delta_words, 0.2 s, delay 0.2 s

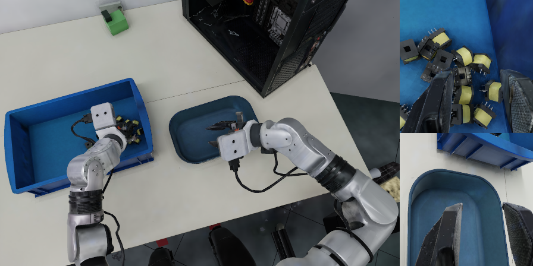R 28 591 226, -80 57 20, -20 -56 80, 27. L -204 687 290, 1 71 71, 96 -20 19, 33. Camera 761, 0 93 37, 100 0 0

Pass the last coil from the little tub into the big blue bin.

R right 0 tipaway 0 open 1 L left 4 up 1 tipleft 1 open 1
